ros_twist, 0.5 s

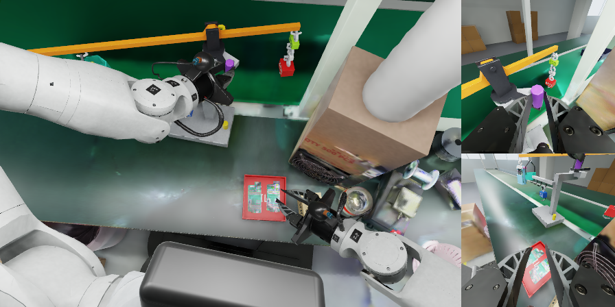R 237 -96 157, 40 74 -53, 88 -48 0, 30. L 495 88 274, 77 -41 -50, -47 -88 0, 21. Camera 107 6 907, 27 5 -96, 20 -98 0

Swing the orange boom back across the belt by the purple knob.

right_twist: {linear: {x: 0.000, y: 0.000, z: 0.000}, angular: {x: 0.00, y: 0.00, z: 0.00}}
right_gripper: {position: 0.030}
left_twist: {linear: {x: -0.030, y: 0.066, z: 0.002}, angular: {x: 0.00, y: 0.00, z: 0.00}}
left_gripper: {position: 0.000}
